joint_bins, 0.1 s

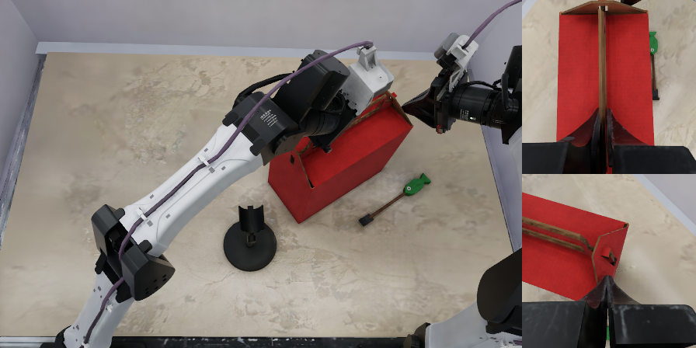R joints -16 100 93 -45 -56 -47, 441 -284 237, 54 72 -44, 80 -60 0, 0. L joints -49 131 141 -47 7 5, 389 -150 239, 44 -68 -59, -84 -54 0, 4. Camera 13 10 862, 41 -3 -91, 0 -100 3

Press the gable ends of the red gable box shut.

128 127 127 129 128 128 0 128 128 128 128 128 128 0
